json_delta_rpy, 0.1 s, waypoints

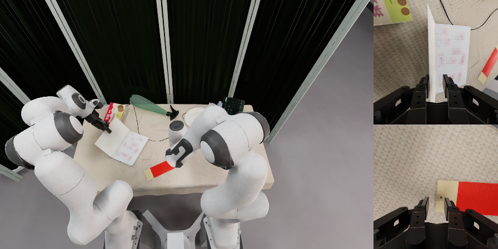R 345 -39 46, -1 0 -100, -44 90 0, 26. L 502 380 124, -22 -45 -86, -37 -78 51, 22. Camera -190 -49 1152, 57 -4 -82, -5 -100 1

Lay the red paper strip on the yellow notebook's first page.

{"right": {"position": {"x": 0.3, "y": 6.0, "z": -8.0}, "rotation": {"roll": 0.0, "pitch": 0.0, "yaw": -0.2}}, "left": {"position": {"x": 2.3, "y": 5.9, "z": -4.0}, "rotation": {"roll": -1.8, "pitch": 0.6, "yaw": 0.0}}}
